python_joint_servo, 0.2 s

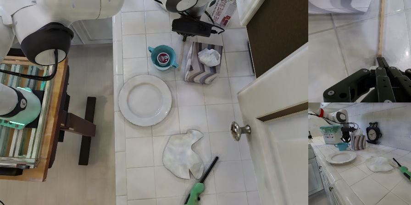R joints 26 53 2 -60 -7 110 -53, 679 330 13, -3 -12 -99, -99 13 2, 3. Camera 574 -157 824, -1 23 -97, 100 6 0
arm.servo_j([0.460, 0.932, 0.034, -1.056, -0.126, 1.927, -0.923])
arm.gripper.move(0.003)

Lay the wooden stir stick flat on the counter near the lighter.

arm.servo_j([0.465, 0.906, 0.034, -1.116, -0.125, 1.977, -0.891])
arm.gripper.move(0.000)
